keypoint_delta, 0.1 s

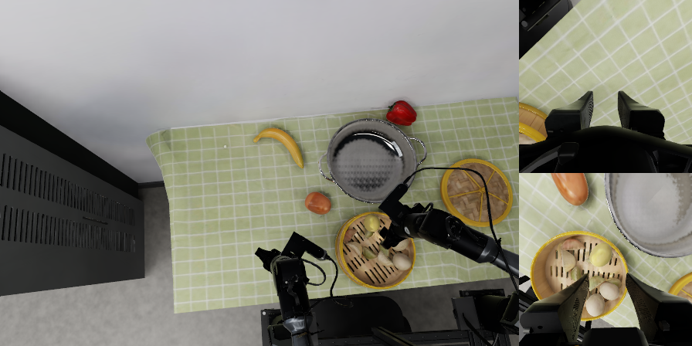R 360 928 102, -6 99 12, 70 -4 71, 56. L 57 928 1, -1 100 9, -85 -6 52, 29. Camera 1058, 0 97 26, 100 0 0

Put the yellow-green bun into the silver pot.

R491511509486497501514504482 L500500500496500502504500498
